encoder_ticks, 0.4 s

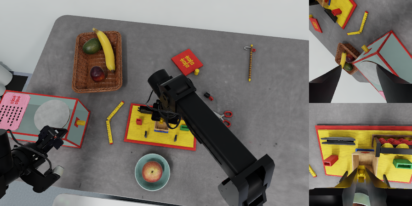R joints 38 132 123 -74 -5 39, 363 0 90, 0 14 -99, -1 -99 -14, 13. L joints 8 47 53 -57 16 139, 234 289 211, 62 -17 -77, -51 66 -55, 62. Camera 144 5 765, 38 4 -92, 11 -99 0
2483,3555,3445,1207,1987,2493,13,2138,2587,2646,1404,2226,3630,62

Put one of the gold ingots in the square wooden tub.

2485,3556,3402,1251,1986,2494,0,2138,2587,2646,1404,2226,3630,62
